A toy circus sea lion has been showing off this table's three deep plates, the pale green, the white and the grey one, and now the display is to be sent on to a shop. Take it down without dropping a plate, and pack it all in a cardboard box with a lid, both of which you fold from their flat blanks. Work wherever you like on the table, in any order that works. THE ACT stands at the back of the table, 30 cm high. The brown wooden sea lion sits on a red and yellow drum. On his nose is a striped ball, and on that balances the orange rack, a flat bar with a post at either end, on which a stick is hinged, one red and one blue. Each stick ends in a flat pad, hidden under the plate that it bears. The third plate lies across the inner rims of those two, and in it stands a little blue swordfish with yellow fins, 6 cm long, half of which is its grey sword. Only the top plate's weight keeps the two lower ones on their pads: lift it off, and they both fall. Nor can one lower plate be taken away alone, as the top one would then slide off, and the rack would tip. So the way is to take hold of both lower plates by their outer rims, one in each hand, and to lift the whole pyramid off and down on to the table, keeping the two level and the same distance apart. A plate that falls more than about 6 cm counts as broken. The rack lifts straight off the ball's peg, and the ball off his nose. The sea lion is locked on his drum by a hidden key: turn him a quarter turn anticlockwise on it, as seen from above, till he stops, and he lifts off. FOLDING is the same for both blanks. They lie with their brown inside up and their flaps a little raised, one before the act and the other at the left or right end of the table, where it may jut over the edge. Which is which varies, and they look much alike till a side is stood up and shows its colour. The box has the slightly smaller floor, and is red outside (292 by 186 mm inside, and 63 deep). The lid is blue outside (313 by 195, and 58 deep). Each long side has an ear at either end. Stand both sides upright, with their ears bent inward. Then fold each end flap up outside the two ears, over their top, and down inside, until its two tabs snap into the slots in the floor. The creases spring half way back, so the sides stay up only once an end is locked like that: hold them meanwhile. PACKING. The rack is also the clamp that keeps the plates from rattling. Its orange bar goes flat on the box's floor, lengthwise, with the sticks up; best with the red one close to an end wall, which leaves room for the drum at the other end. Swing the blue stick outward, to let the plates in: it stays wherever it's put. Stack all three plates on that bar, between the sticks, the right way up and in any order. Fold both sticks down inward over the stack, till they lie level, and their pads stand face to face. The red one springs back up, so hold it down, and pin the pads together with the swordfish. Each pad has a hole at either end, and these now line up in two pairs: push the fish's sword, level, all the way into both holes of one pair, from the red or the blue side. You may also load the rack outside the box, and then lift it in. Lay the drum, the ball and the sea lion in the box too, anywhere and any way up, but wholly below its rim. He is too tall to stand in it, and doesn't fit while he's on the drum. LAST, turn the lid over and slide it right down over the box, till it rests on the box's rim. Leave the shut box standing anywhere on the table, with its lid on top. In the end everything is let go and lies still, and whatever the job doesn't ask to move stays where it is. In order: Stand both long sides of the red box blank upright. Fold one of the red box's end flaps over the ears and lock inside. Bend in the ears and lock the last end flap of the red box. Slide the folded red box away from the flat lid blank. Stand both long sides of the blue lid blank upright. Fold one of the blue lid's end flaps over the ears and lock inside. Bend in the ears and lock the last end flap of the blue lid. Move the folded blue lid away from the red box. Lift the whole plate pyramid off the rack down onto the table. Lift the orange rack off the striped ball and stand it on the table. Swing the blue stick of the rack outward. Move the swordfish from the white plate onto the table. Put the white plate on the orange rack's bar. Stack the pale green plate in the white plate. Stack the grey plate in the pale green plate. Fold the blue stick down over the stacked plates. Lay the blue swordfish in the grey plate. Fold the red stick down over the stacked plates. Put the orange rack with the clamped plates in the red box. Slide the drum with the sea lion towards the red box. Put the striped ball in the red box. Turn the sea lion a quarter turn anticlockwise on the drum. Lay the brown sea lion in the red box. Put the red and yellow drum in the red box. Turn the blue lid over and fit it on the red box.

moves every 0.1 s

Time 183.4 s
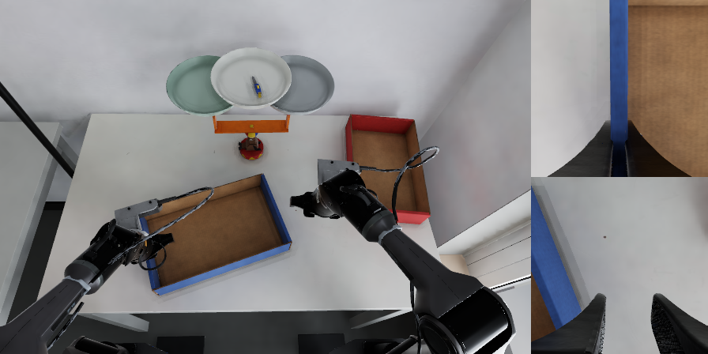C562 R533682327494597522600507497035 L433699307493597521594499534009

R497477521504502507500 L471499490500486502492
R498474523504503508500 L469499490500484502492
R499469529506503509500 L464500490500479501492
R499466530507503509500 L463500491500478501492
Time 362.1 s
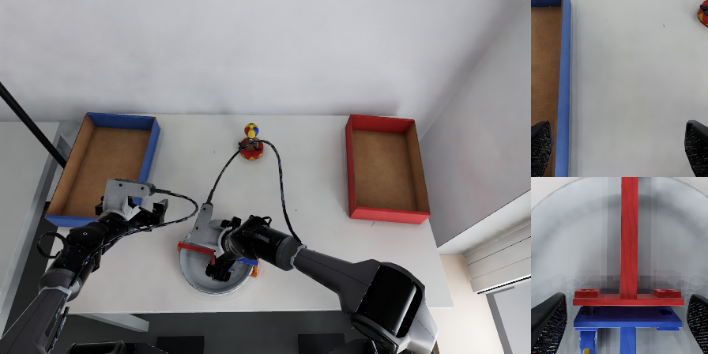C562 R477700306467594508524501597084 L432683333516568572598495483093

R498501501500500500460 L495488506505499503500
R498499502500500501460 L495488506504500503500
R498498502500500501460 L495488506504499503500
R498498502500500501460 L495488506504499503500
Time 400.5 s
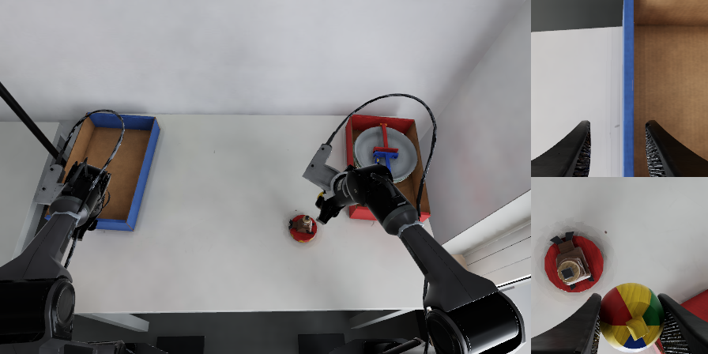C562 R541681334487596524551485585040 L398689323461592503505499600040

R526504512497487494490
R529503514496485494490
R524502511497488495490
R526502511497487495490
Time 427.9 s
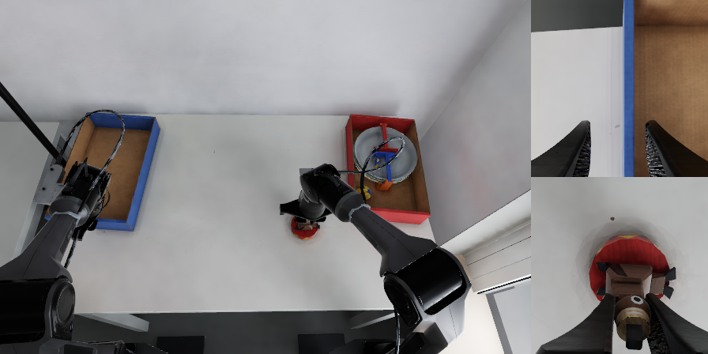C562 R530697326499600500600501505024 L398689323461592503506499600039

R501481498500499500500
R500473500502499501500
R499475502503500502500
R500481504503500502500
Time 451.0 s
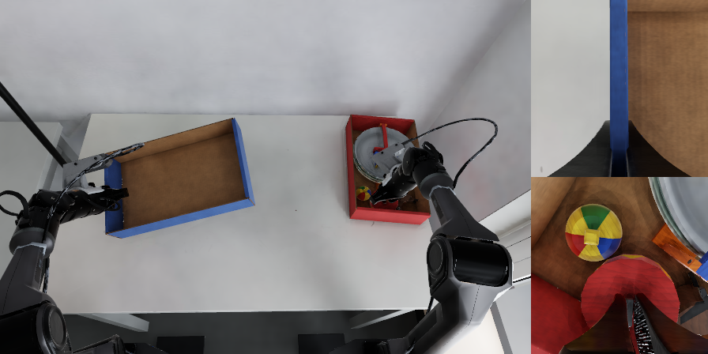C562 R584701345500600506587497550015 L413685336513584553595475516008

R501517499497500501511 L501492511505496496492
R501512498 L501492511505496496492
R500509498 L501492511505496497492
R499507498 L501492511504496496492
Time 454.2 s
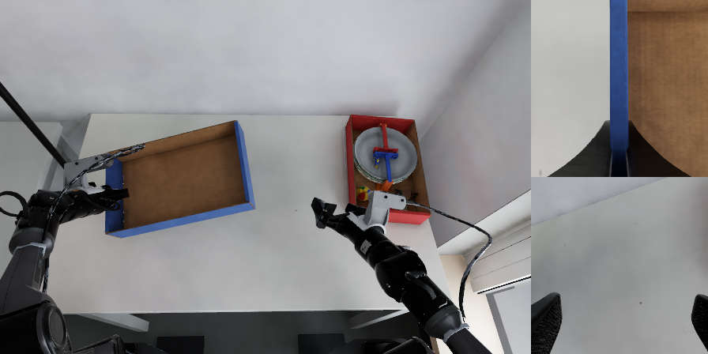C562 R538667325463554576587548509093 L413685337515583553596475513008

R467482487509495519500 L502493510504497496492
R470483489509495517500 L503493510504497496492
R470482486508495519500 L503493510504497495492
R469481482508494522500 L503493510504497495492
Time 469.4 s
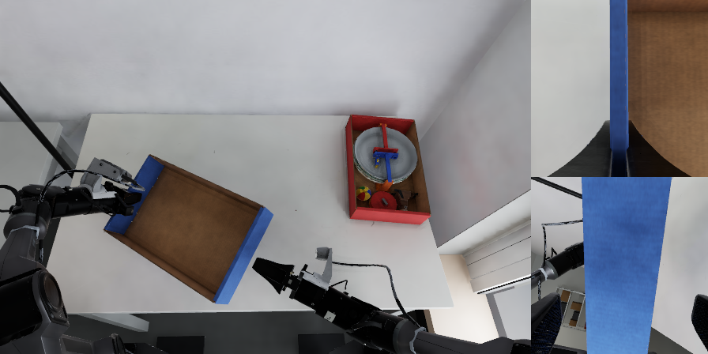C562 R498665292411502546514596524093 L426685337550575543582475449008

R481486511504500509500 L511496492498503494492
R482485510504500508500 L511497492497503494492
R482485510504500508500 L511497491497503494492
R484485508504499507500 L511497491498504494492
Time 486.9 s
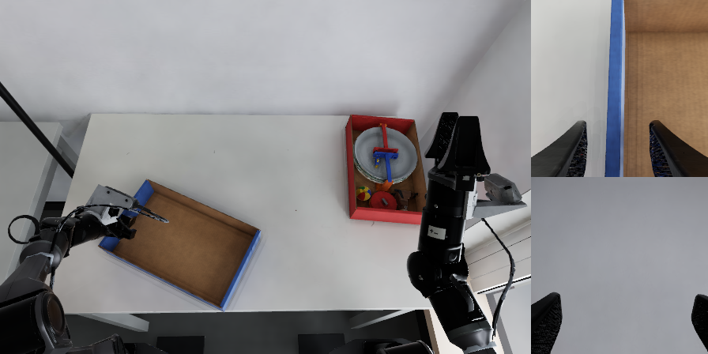C562 R565586323497434575526572565093 L415700330518583552592504461045

R496489491503481516500 L514511500499502496500
R496489491503483514500 L513510499498502496500
R496489491503489508500 L513508497498502496500
R497488491504495502500 L513507497498502496500
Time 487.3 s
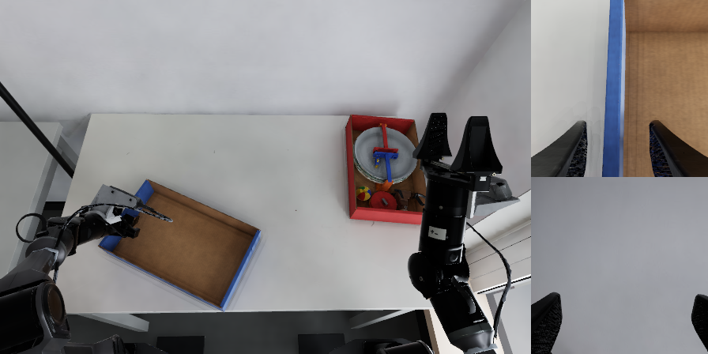C562 R564586323497434575501575566093 L416702331518584552592505461045

R497488491504499498500 L513507498499503496500
R497488491505500497500 L514507498499503496500
R497488491504500497500 L513505497499503496500
R497488491504500497500 L512503495499502496500
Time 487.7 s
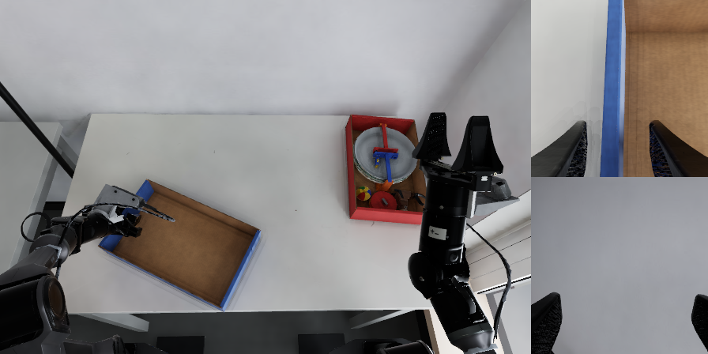C562 R564586323497434575500575566093 L416704332517584552592505461045

R497489491504500496500 L512501494499502496500
R497489491505500496500 L512501494499503495500
R497489491505501496500 L512501494499503495500
R497489491504501496500 L512501494499503495500
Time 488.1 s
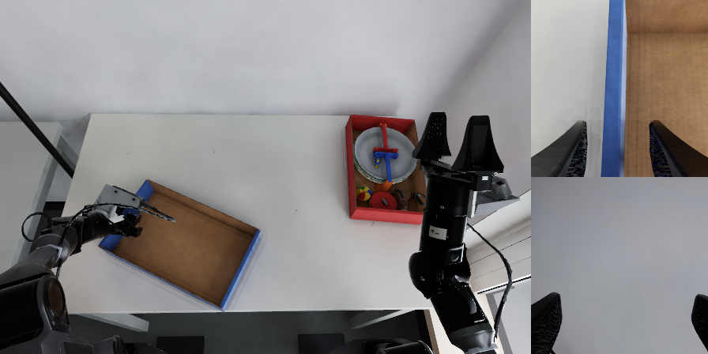C562 R564586323496434575500575566093 L416704332517584552592505461045

R497489491504501496500 L513501493498503495500
R497489491504501497500 L513500493498503495500
R497489491504501497500 L512500493498503495500
R497489491504501497500 L512500493499503495500
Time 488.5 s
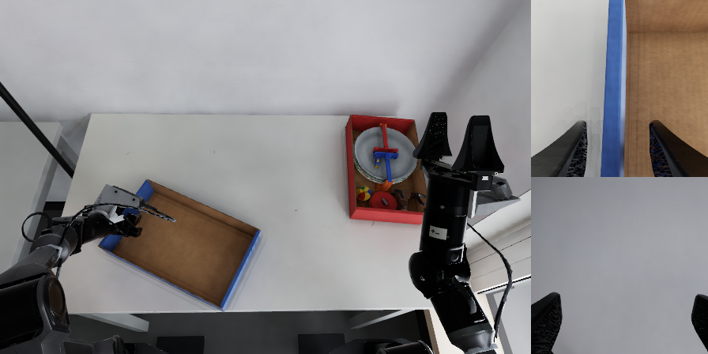C562 R565586323497434575500575566093 L416704332517584552592505461045

R497489491505501496500 L512500494499503495500
R497489491505500496500 L513500494499503495500
R497489491505500497500 L513500494499503495500
R496489491504500497500 L513500494499503495500
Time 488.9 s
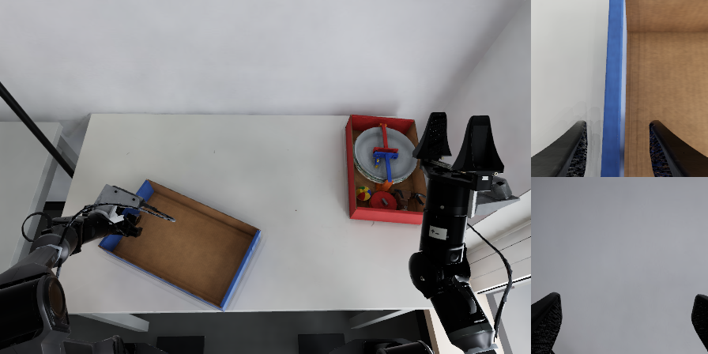C562 R565586323496434575500575566093 L416704332517584552592505461045

R497489491504501496500 L512500494499503495500
R497489491504501496500 L512500493499503495500
R486500493501497495500 L512500493499503495460
R476511496497493494500 L513500494498503495460
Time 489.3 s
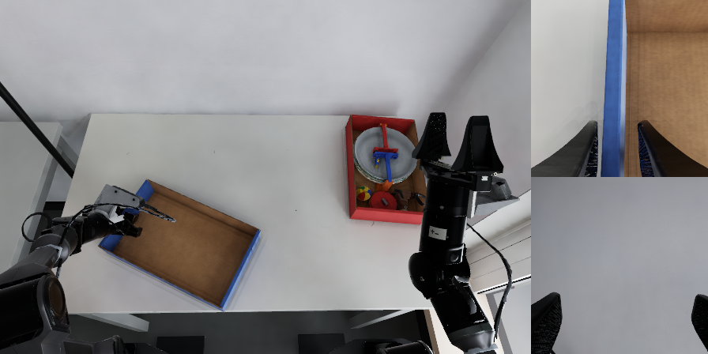C562 R563587323495435575499576565093 L416704332517584552592506461020

R468521498494489493500 L513500494498503495470
R475515498496492493500 L513500494499503495490
R473516496496491494500 L510500494499503497492
R469517495496489495500 L509501494499504498492
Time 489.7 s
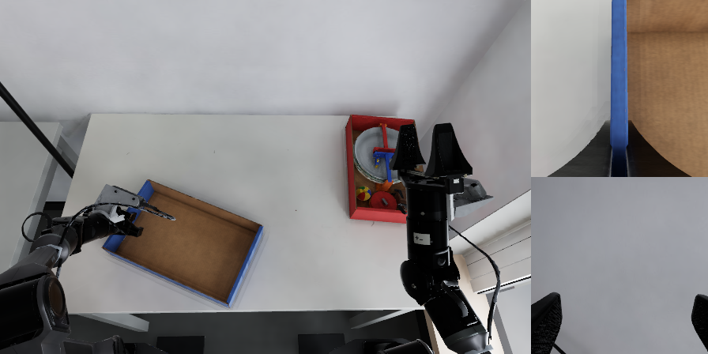C562 R555595325485442580495582558093 L417704332519584552592503462009

R467520495496488496500 L509500494499504498492
R466522494496487497500 L509500494499504498492
R465523494495487497500 L509500494499504498492
R467521494496487497500 L509500494499504498492
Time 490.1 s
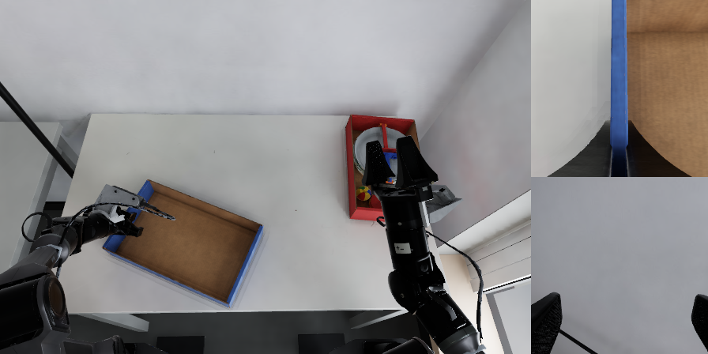C562 R545604324473450582488586549093 L417704332519584552592503462009

R467523493495487497500 L509500495499504498492
R466525493495487497500 L509500495500504498492
R466524492495487496500 L509500495500504498492
R467524490495487496500 L509496494498504499492
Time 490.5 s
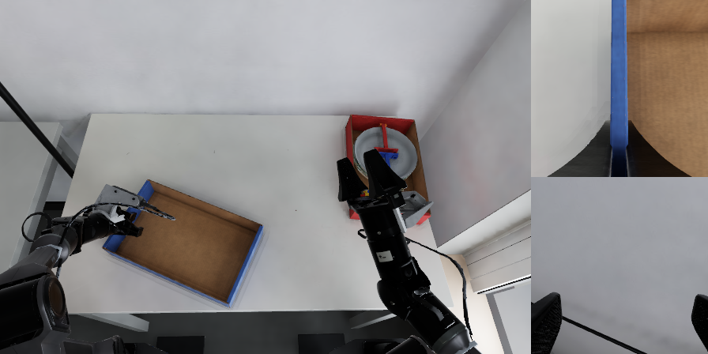C562 R537613323463457582483590539093 L417704332519584552592503462009

R467524487495487497500 L510492494496503499492
R468524486496487497500 L510488494496503500492
R469525484496487497500 L511486494495504498492
R470524483495487497500 L513486493495504495492
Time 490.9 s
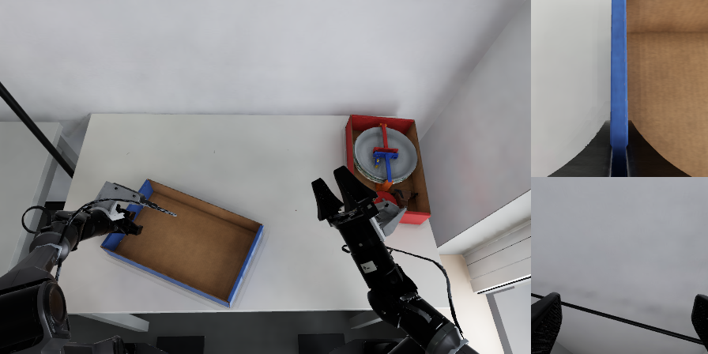C562 R526625319449468580481595525093 L417702332517586548592503462008

R471522481496487497500 L514486492494504493492
R472522480496487497500 L515488490493504492492
R472524478496487496500 L516490489493504492492
R473523477496487496500 L515491489493503491492
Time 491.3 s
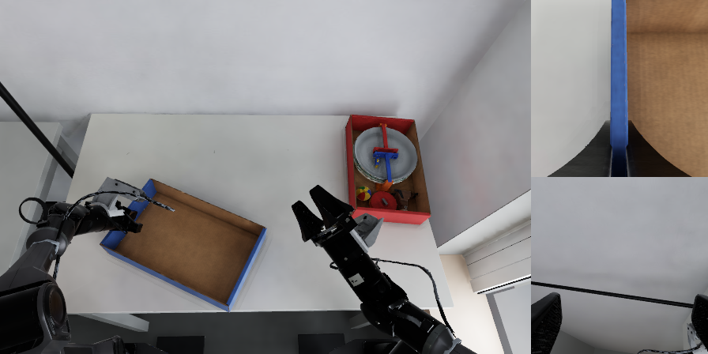C562 R517636313438478575481597513093 L420700331522588543591497459008

R475523475496487496500 L514492489493503491492
R476524474496487497500 L513492489492502491492
R477523474496487497500 L513494488492502491492
R479523473496487497500 L513496487491502491492
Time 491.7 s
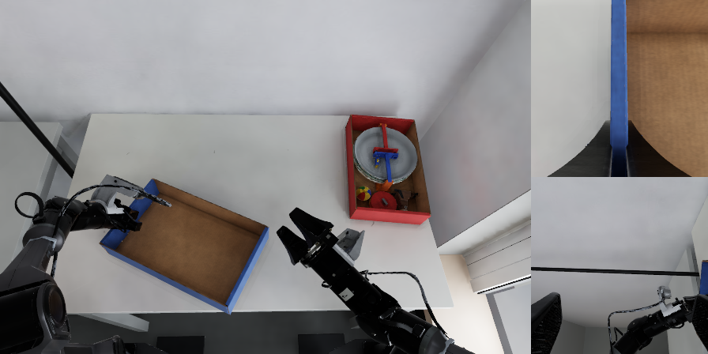C562 R510647306428489569485599500093 L421698330527588538590491458009

R480522471497487497500 L514497487491502490492
R481522470497487496500 L514496487490502490492
R484520471497487496500 L513496487491502491492
R487516474498489497500 L513497487491502491492
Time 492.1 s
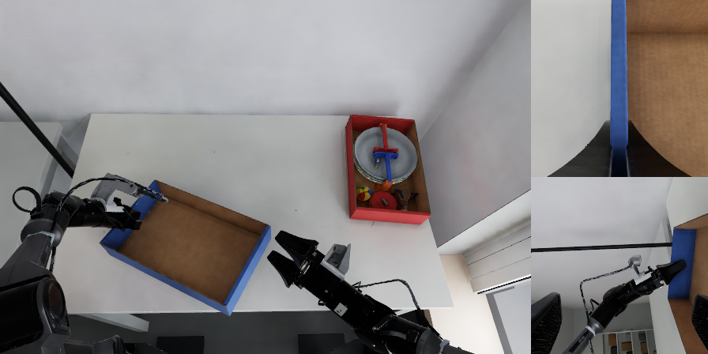C562 R506656298421498561491599490093 L422697329531589533589484457009

R489513477499490498500 L512498487492502492492
R491510480500492499500 L512498488492501492492
R493506483500493500500 L512497488493501493492
R494500487502494501500 L511497489494501493492
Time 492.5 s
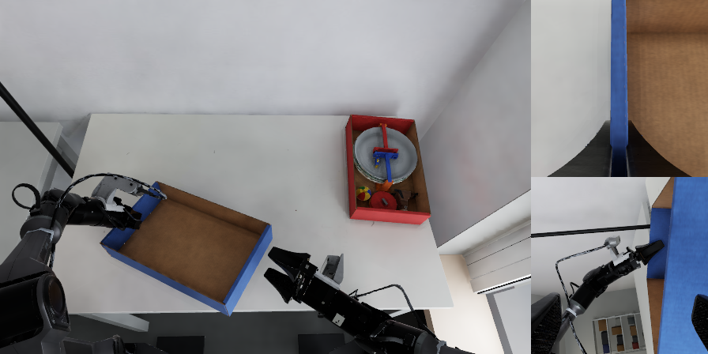C562 R504663292416506554497599483093 L423697328534589529588480458008

R495497490502495501500 L511497489494501493492
R495496490503495501500 L511498489494501493492
R495497490503495501500 L511497489494501493492
R495498490502495501500 L510497488495501494492
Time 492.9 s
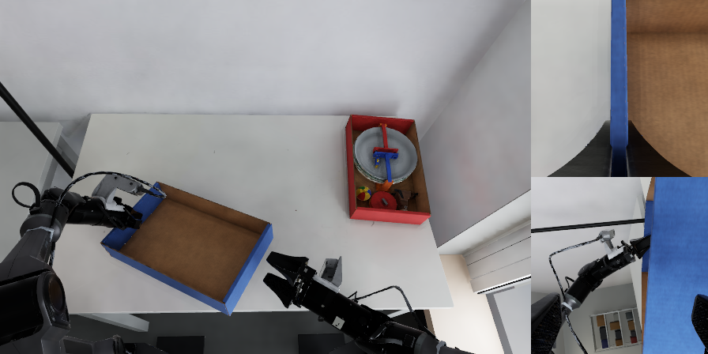C562 R503665290414508551498598481093 L424697328536589528588478458008

R495498490502496501500 L510497488495502494492
R495498490503496501500 L510497488495502494492
R497496493503497501500 L510497489495501494492
R498494496504498501500 L510497489495501494492
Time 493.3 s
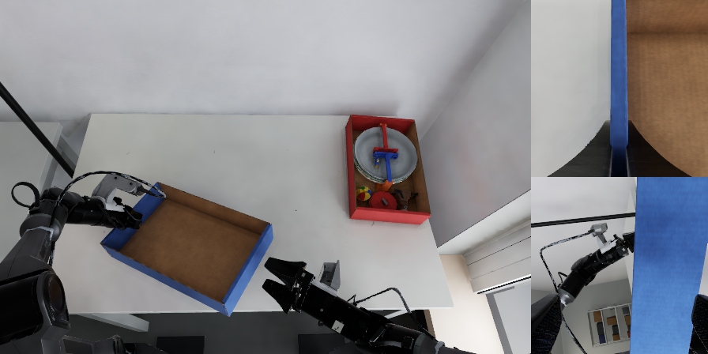C562 R503667287413510549500598479093 L424697328536589527588477458008

R498491498504498502500 L510497490495501494492
R498491498505498502500 L510497489495501494492
R498491497504498502500 L510497489495501494492
R498491497504498503500 L510497489496501495492
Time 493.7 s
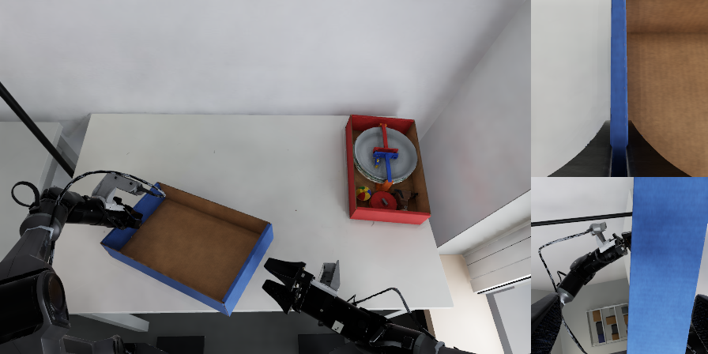C562 R502667287413511548500598479093 L424697328537589527588477458008

R498491497505498503500 L510497489496501495492
R498490497505498503500 L510497489496501495492
R497489498505498503500 L510497489496501495492
R497488498505498503500 L510497489496501495492
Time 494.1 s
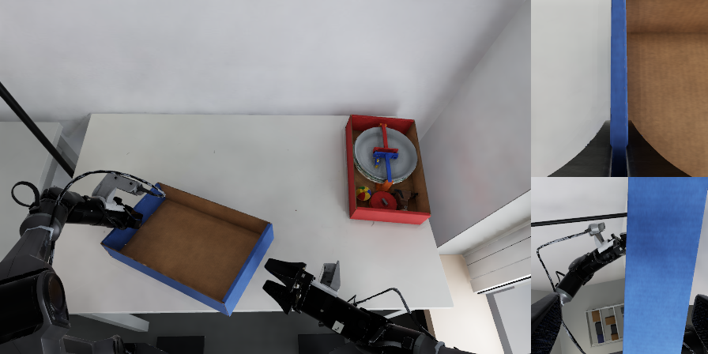C562 R503668287413511548501598479093 L425697328537589526587476458008

R497488498505498503500 L508498490496501495492
R497489498505498503500 L506498493497501496492
R497488498505498503500 L504499495
R497488498505498503500 L503499497
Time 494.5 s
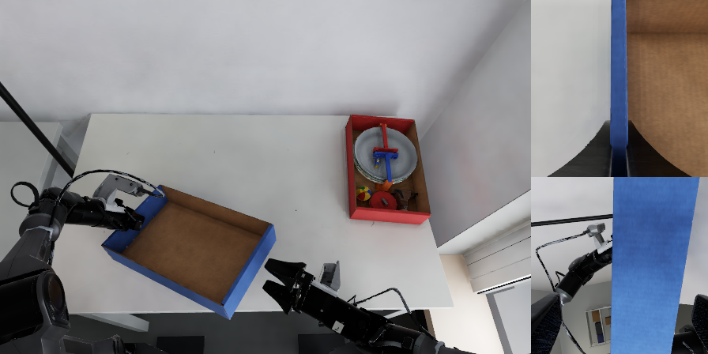C562 R503668287413511548501598479093 L426697326540589523586472458008

R497488498505498503500 L502499497
R497489498505498503500 L502499498
R497488498505498503500 L502499497
R497489498504499503500 L502499498
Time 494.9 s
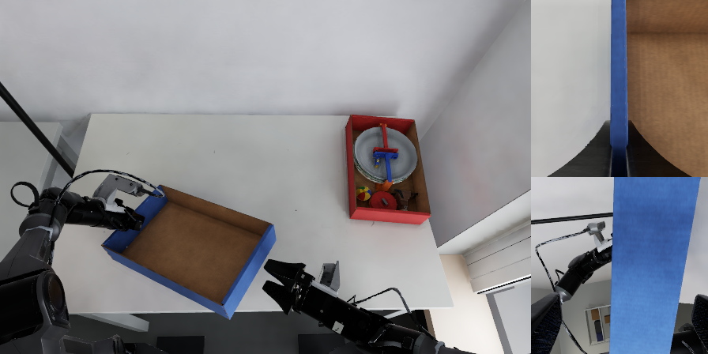C562 R502668287413511548501598480093 L426697326540589523586472458008

R498489499504499503500 L502499498
R498489500504499503500 L502499498
R498489500504499503500 L502499498
R498489499504499503500 L502499498
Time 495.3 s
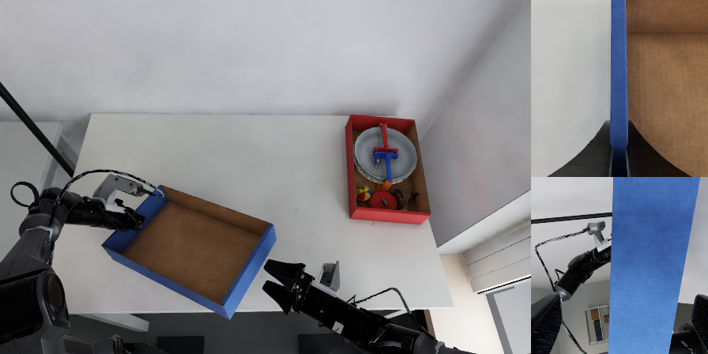C562 R502668287413511548501598480093 L426697326540589523586472458008

R498489499503499503500 L502500498
R498489499504499503500
R498489499504499503500
R498489499504499503500
R498489499504499503500
R495484502506499502500 L503501498500500497492
R493480504508500501500 L504502498501500494492
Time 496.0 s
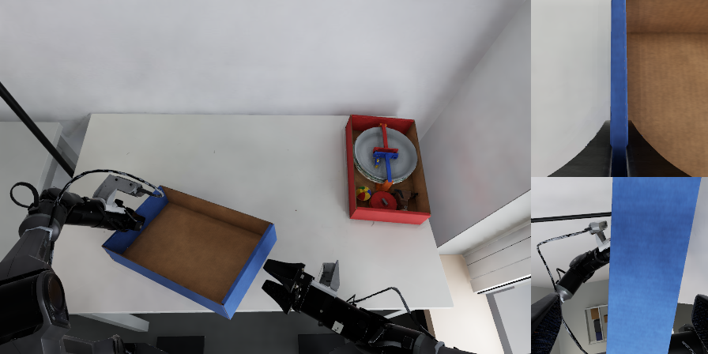C562 R502666287413510548501598482093 L426697325542588523586470459008

R493481504507500500500 L504503498501500494492
R494485504506500498500 L503505500501500493492
R495488504505500497500 L502508501500500493492
R496489504505500497500 L502509501499501493492
